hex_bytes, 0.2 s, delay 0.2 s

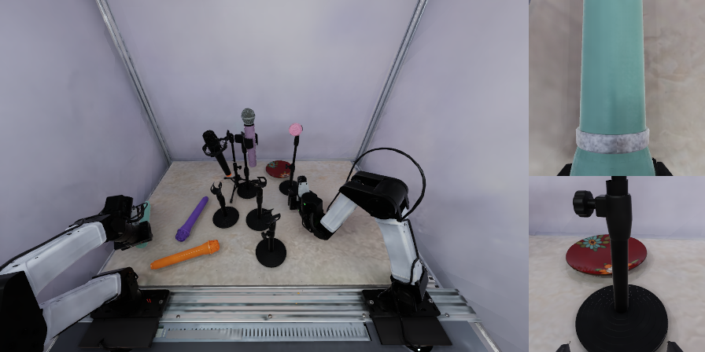R 142 585 584, -14 15 98, 99 1 14, 57. L -453 612 364, -17 90 40, 91 -1 41, 44. Camera 662, 0 65 76, 100 0 0

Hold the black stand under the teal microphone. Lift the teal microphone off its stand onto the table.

8098138437F47FF80B6557D4800846800800800FFF
